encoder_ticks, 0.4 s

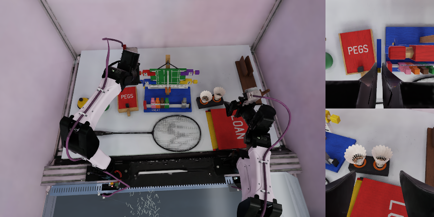R joints -16 29 20 -4 -31 -8, 261 -291 189, 95 27 -17, 27 -96 0, 70. L joints -25 92 85 -42 -14 -18, 385 160 216, 69 -5 -72, -6 -100 2, 4. Camera -184 38 978, 47 -1 -88, -4 -100 -2
1863,2377,2278,2002,1696,1959,70,1760,3098,3018,1567,1885,1842,4

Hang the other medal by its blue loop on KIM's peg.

1863,2377,2278,2002,1696,1959,70,1746,3101,3030,1562,1881,1839,0
